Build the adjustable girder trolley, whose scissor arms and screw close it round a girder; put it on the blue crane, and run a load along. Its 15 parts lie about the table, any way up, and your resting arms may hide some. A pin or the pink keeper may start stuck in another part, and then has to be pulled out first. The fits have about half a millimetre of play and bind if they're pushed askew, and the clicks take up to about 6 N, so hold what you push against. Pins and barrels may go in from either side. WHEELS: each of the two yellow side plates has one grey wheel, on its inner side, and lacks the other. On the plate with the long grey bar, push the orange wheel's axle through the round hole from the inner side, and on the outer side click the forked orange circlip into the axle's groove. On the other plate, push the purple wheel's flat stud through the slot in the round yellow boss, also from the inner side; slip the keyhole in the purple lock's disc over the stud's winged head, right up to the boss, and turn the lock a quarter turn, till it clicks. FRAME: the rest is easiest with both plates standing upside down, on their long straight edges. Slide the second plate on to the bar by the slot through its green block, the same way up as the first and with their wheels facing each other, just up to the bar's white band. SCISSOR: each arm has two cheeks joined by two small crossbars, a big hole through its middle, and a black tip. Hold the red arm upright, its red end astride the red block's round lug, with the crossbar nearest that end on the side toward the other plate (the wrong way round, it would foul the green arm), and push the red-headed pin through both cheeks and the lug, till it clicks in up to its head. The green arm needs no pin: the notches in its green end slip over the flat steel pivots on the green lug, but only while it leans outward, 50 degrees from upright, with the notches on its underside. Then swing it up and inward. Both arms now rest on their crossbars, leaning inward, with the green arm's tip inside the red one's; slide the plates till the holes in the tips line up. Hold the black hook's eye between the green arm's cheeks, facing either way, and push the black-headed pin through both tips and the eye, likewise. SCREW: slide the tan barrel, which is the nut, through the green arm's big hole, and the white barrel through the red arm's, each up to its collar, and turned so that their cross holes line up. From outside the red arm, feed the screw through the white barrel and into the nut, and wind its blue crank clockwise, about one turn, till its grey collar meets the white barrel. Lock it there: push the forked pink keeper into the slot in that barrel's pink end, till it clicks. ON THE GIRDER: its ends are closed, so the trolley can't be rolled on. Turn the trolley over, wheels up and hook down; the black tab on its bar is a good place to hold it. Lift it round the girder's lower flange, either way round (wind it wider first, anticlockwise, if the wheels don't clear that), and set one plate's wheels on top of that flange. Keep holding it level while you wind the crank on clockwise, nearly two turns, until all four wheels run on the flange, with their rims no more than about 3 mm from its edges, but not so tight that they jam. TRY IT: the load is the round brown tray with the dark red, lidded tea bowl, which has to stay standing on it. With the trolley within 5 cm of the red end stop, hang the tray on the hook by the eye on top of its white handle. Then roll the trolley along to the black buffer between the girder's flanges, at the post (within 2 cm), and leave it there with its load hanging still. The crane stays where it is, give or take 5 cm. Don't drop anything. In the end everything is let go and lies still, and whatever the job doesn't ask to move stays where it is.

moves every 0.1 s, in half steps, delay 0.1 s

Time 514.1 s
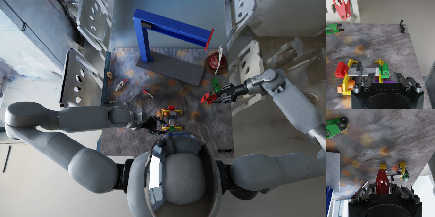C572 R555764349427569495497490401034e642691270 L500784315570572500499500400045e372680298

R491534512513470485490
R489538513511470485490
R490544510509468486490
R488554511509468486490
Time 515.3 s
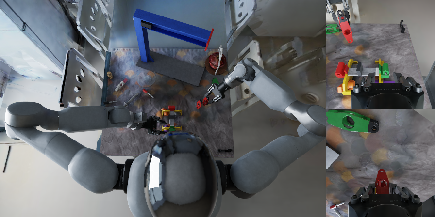C572 R551786353451584478542501409034e632695295 L500785315570572500499500400045e372680298

R502516502500496496490
R500516502500496496490
R498514500500494498490e489474525
R500512500e489466525
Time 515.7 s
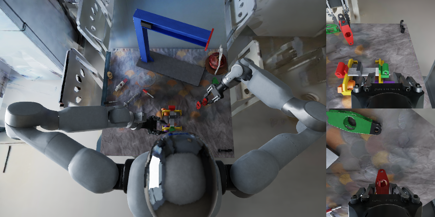C572 R551790353454586476545500411034e630692298 L500785315570572500499500400045e372680298

R506506502
R504502500
hold
hold
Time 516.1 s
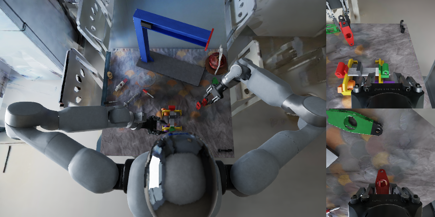C572 R551791353455586476547499412034e629689301 L500785315570572500499500400045e372680298

R500508500
R500514500
R500514498
R500514496e493482512
R500516498e493478516
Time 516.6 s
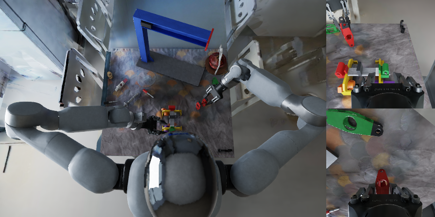C572 R550793353454586476546500411034e628689302 L500785315570572500499500400045e372680298

R506514500
R504506500
hold
hold
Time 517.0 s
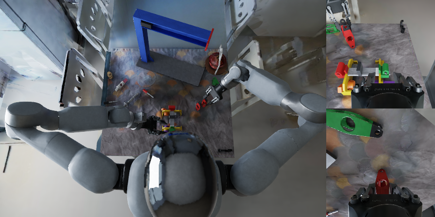C572 R551794353455586476547499412034e628687303 L500785315570572500499500400045e372680298

hold
R500502500500500500517
R500502500500500500517
R500500500500500500514
R500500500500500500505
hold
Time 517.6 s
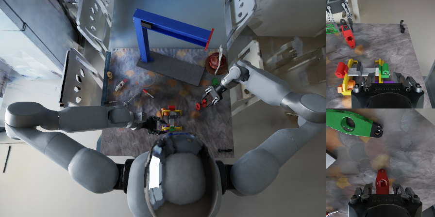C572 R551795353455586476547500412048e628686303 L500785315570572500499500400045e372680298

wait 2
R518466509
R535432520
R527448523
R509482512
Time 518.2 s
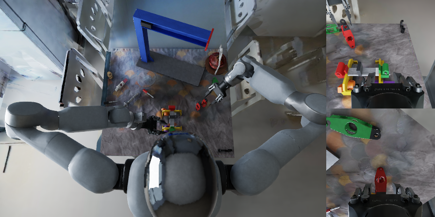C572 R554788354455586475547499412049e629684302 L500785315570572500499500400045e372680298

hold
hold
R478482495496506510512 L487498523502504504487
R454462490493510518512 L472498547504510506487
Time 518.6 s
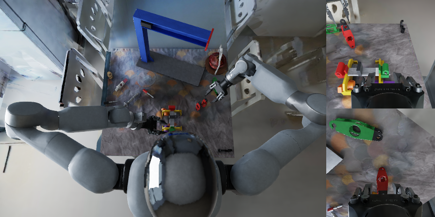C572 R554785356453585476546500411051e629683301 L499784316569572499499500400043e372679298

R446454492493510520509 L467498568506512506490
R464470494497506512500 L478498549504506504500
R468468495497506512500 L478500547506508504500
R456454496495510518500 L472502549506514506500
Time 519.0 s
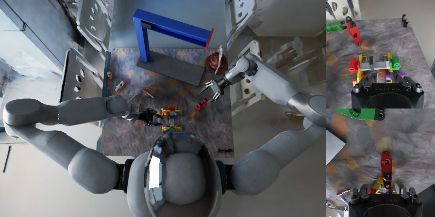C572 R545777354442578476540501408061e631683300 L494784325567575496491502400032e373677300

R450448498495512520500 L465504568508514508500
R470468495497506514500 L476500549506510506500e506502510
R470466497495506514500 L476502549506510506500e507504512
R460450500493510518500e504494494 L472506551504514508500
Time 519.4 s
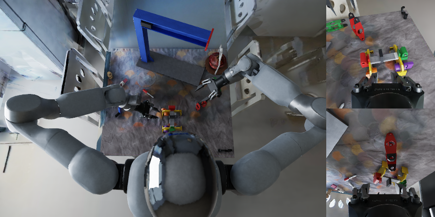C572 R537768354431569477534503406061e632683298 L488784334563578493481506402032e375675303

R456442500493512518500e506494492 L467508566506516508500
R476466499496508510500 L478502549506510504500
R476464501495508512500 L474506547506510506500
R464446504491510518500 L470508553506516508500
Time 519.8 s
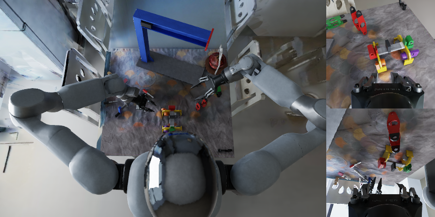C572 R529759354422559479527502404061e633683296 L483786344558580489471508405032e378674307

R460440506493512520500 L465510570508518510500
R478466503497508512500 L478506545506510506500e513508515
R482466503494508510500 L478506547506508506500e511510514
R470448507491512516500 L468514551504516508500
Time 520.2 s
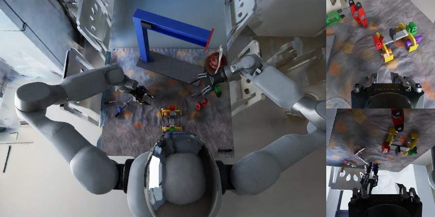C572 R523749355415549483520500402061e634683295 L478787354553584487461510409032e383674312

R466440508491512520500 L465512566508516508500
R472442509489512519500 L463516568508514508500
R474442511489514519500 L463520564506516508500
R475442513491512518500 L465520564506516508500
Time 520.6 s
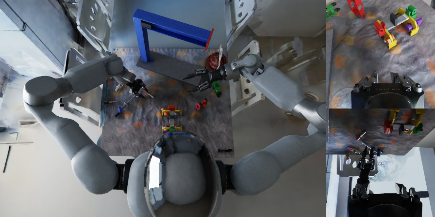C572 R516736357407535488511494401061e634684293 L471790365546587484449512415032e388675318

R479446513489512519500 L463520566506512508500
R481444517487514519500e504516490 L461524566504510508500e531526525
R485446515487512517500 L463524562504510508500e531530523
R485442519487514519500 L480514539504504504500
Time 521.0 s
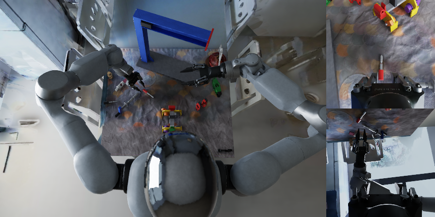C572 R512724361402521495502486401061e635685291 L464794377540590482439512421032e395678324

R485438525487516521500 L493504516
R491452518489512515500 L500500502
R493452520487512515500
R495442530485516521500
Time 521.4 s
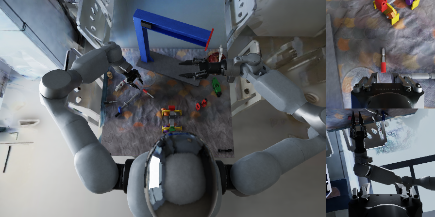C572 R509712366400508504495477403061e636686290 L462795380539591483438512422032e397679325

R497458522489512515500
R501460524487514515500
R502446534483518519500
R501462522489512513500
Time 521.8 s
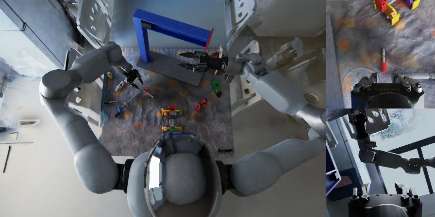C572 R509701372401496515487465407061e636687289 L462795381539591483438512422032e397679325

R505462524487512515500e502514492
R512452538481518521500e504516490
R509468524489512513500
R509472526487510513500
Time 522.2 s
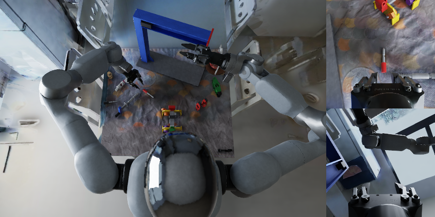C572 R511692379404487526482454413061e637689287 L462795381539591483438512422032e397679325

R518460543479518519500
R524458547477520521500
R526460543479520521500
R528470547477520519500
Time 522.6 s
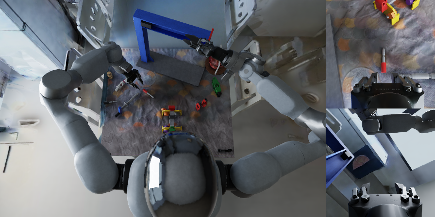C572 R515684388411479541479438424061e637689286 L462795381539591483438512422032e397679325

R530474545477520521500
R534478545477520521500
R534486541475518519500
R521490523486510511500
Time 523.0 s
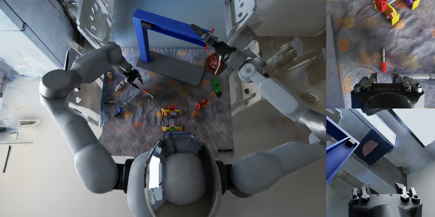C572 R522679398423475558480423440061e638690284 L462795381539591483438512422032e397679325

R519494517488510509500e502512492
R525498525482512511500e502512492
R523496521484510511500
R515498513492506506500
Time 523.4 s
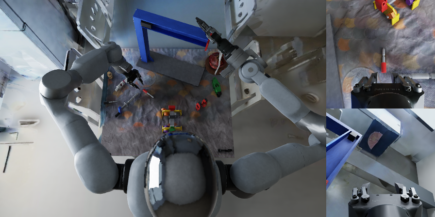C572 R527678404429477567481415451061e638691283 L462795381539591483438512422032e397679325

R512500509494506506500
R515502511492508506500
R512502509492506506500
R510500508492504506500
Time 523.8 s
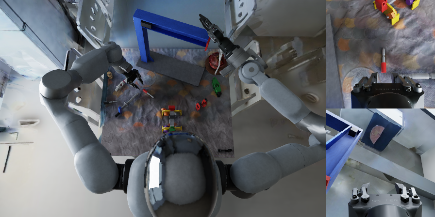C572 R530678406434478572483411457061e638691282 L462795381539591483438512422032e397679325

R512502509492504504500
R512502509494506504500
R512500509494506504500
R504500504
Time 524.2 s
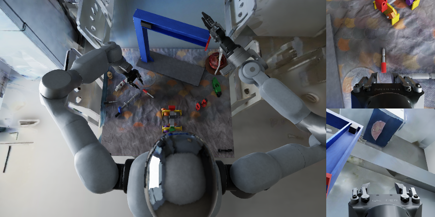C572 R532679408438479575485409462061e638691282 L462795381539591483438512422032e397679325

hold
hold
hold
R519506513488508509500
R537514526477516517500
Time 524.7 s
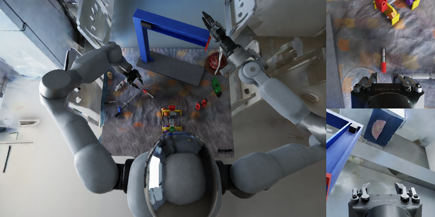C572 R533679409439480577486407465061e639691282 L462795381539591483438512422032e397679325

R541522524473518517500
R539524520473518517500
R539526516473516517500
R537530514473516517500
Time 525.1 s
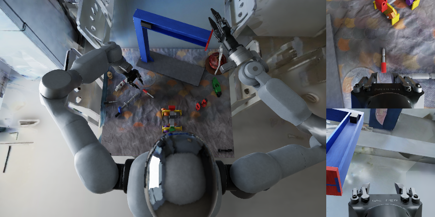C572 R542684415453490587496401486061e639691281 L462795381539591483438512422032e397679325

R539534510473518517500
R534538504473516519500
R532540501473516519500
R532542499473516517500
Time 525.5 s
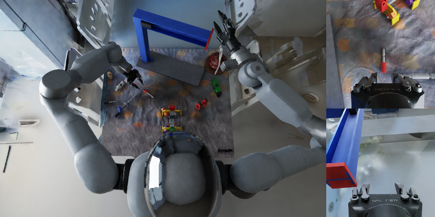C572 R551691417465503594510401507061e639691280 L462795381539591483438512422032e397679325

R528542493473514517500
R528544491473516519500
R525546485473516519500e500514494
R519548479471514519500
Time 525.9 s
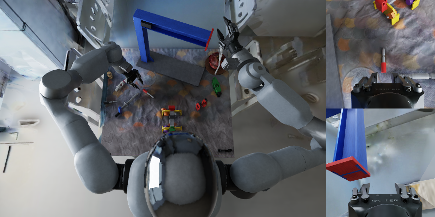C572 R557701416475519595526407525061e640692279 L462795381539591483438512422032e397679325

R515548475471514519500
R515548475473514517500
R509554470473514517500
R506558466471514519500
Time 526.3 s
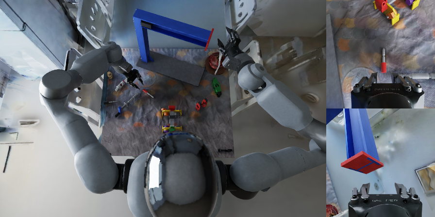C572 R560712411481536591542419541061e640691278 L462795381539591483438512422032e397679325

R508560466472514511500
R507558470476514507500
R499550474482508505500
R495550474484506503500
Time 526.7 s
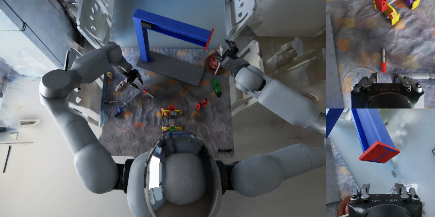C572 R561725404485552584555434551061e640675280 L462795381539591483438512422032e397679325

R495560468480508505500
R490564466478508505500
R495540480488506503500e489468519
R495540478488504501500
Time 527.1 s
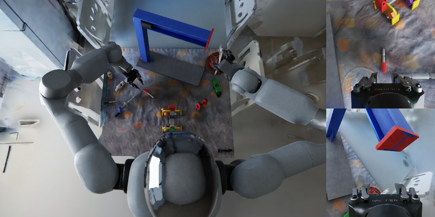C572 R560737398488562577561443555061e639669283 L462795381539591483438512422032e397679325

R493552468482506501500
R490564464480508501500
R493542476488504501500
R495540472486504501500
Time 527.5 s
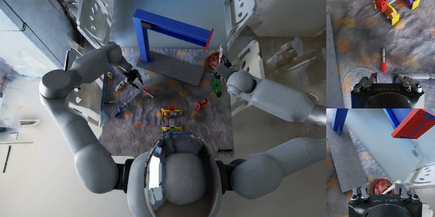C572 R559747392490571570564451559061e637666287 L462795381539591483438512422032e397679325

R494552460480508503500e485478523
R492558456480508503500e483478527
R495536474488506501500
R495532468486506503500
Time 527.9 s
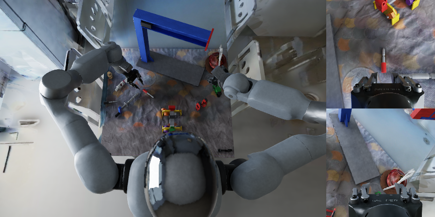C572 R558757384492579561569460561061e634663291 L462795381539591483438512422032e397679325

R492540454480510505500
R490544448478510505500e483478521
R485538445478510507500e481468521
R489532442478512507500
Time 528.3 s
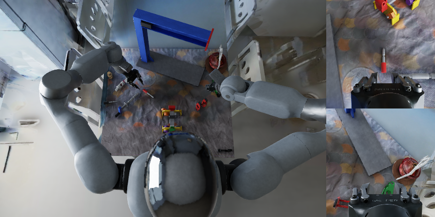C572 R556765374492587549575472560061e632661294 L462795381539591483438512422032e397679325

R490526452482510505500
R486522451480512507500
R484522447478512509500e485472513
R486518455484510507500e481464513
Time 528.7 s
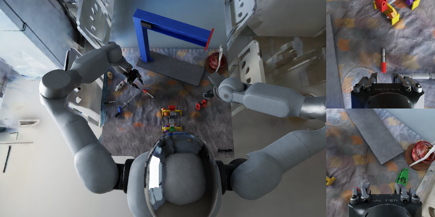C572 R553771363491593536582486556061e631659295 L462795381539591483438512422032e397679325

R497508476492506502500
R495506478492504502500
R493506476490506504500e482468511
R493504476492506502500e477458513
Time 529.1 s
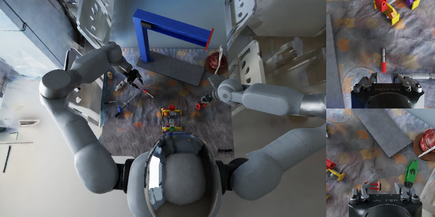C572 R551773356489595528585494553061e629654297 L462795381539591483438512422032e397679325

R497502484494504500500
R495504486494502502500
R497504488496504502500e480470509
R499504488496504502500e474462511
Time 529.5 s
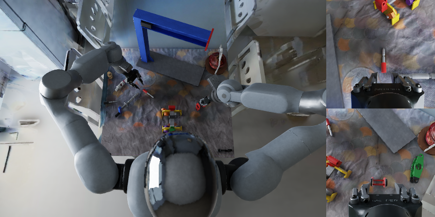C572 R549774352487596524587499550061e626649299 L462795381539591483438512422032e397679325

R499502488496502500500
R499504488496504500500
R500502494
Re488486505
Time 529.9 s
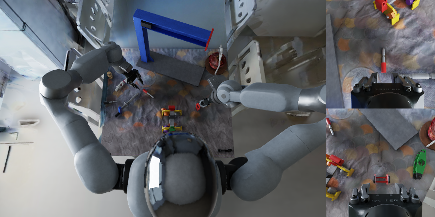C572 R548774350487597522588501548061e623645300 L462795381539591483438512422032e397679325

Re488486505
hold
hold
hold
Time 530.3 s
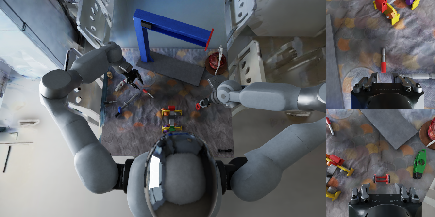C572 R549774350487597521588501548061e621644301 L462795381539591483438512422032e397680325

hold
R496524504 L508522496498500498500
R494546510 L518544491498502496500
R496552510 L522550489
R495544512e474514537 L516542493
R496526508e477500525 L508522498
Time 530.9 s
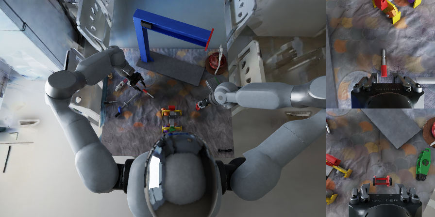C572 R547782351487597522588501548061e619647306 L466803379541590482438513423032e399684326

R502514502 L502512498
R502510502 L502508500
R502508502498500500460 L500508498500500502469
R502504502500500500460 L498506498498500502469
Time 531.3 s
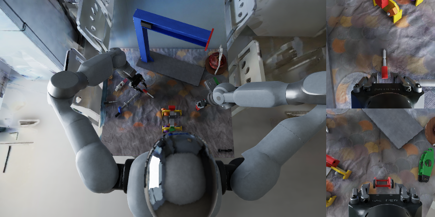C572 R547785352487597521588501548056e616647309 L467805379540590482438513423026e400685327

R502502504500500500460 L500502500498500500480
R502502500500500500460 L500502500500500500487
R504502500500500498460 L498502500500500500487
R502502502500500498460 L498502500500500500487
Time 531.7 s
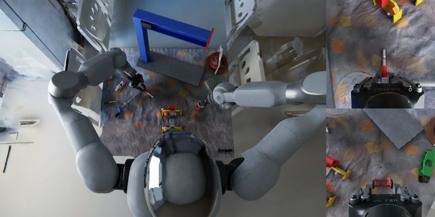C572 R547785352487597521588502548046e616647309 L467805379540590482438512423015e400685327

R502472502 L498472500
R502442500 L498442500
R500454506 L502452504
R498484504 L506484502e492500494
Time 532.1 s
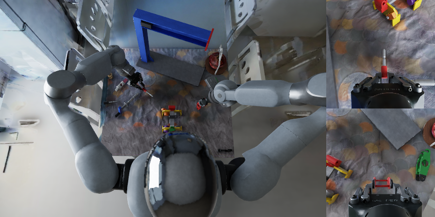C572 R547779352488597521588501548046e617644306 L466799379540590482438512422015e399682326

L502502496e496510496
hold
hold
hold
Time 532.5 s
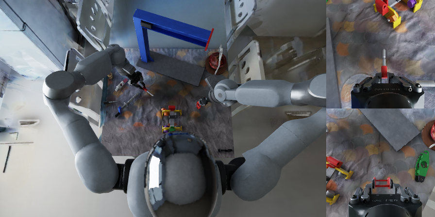C572 R547778352487597521588501548046e617643306 L467798378540590482438512423015e396682324

hold
R488490499500484500490 L509484480510488496490
R474480499500468500490 L520470457520478491490
R470478503502464502490 L529466439522480489490
R474480505502464500490e462458510 L539474436521484487490
R478484503500464500490e451450512 L533480442521482487490
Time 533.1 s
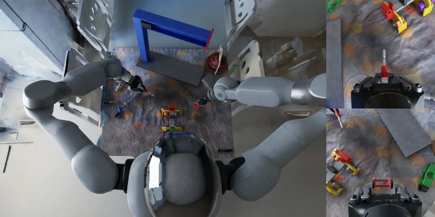C572 R542775351482597517575502566046e616641306 L469794373546589502452527416015e384679313

R484486507502462498490 L530484445521480487490
R486490505502466498490 L530488445521480487490
R484488503500466500490e454464512 L527492443519480487490
R480488503500464500490e447460512 L528492445521480487490
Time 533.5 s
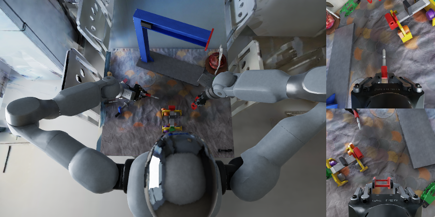C572 R537772350478597512554502584046e608634308 L473790366551582526470546416015e373680299

R488490509502464498490 L528494445521480487490e476526447
R484492505502464498490 L529498441519480487490e482530459
R484490505502464500490e462480512 L530496447521478487490
R480490503500464500490e462482512 L529500443521478487490
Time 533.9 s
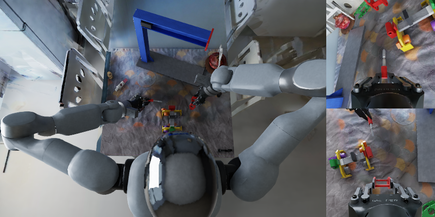C572 R533770349475597505529502596046e600629310 L477789358551570549488562423015e368685289

R486492507502464498490 L529510433519480487490
R482492507502464500490 L522510451508490494490
R480492503500464500490 L513508475
R480492503500464500490 L504498500
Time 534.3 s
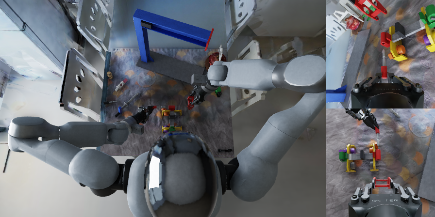C572 R530768349475597499502502600046e594626312 L481790348549562562501571429014e369692289

R480492503502464500490
R480494503502464500490e491510514
R480494501500464500490e493516516
R478494501498464502490
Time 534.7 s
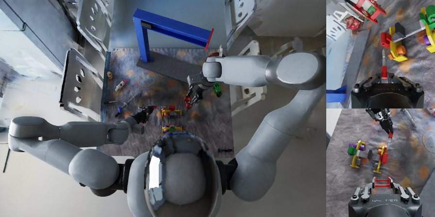C572 R526767348477597493475501597046e590626315 L481790348549562562501571429014e369692289

R478494503500464502490
R478496505502464500490
R480496503500462500490e493518516
R480494501500462500490e499526518
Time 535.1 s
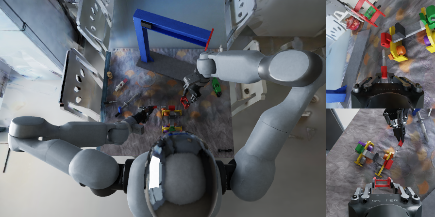C572 R522766348480597486449502586046e586628318 L481790348549562562501571429014e369692289

R476494501500466502490
R476494501500464502490
R478496501500462500490
R478496503500464500490e497530520
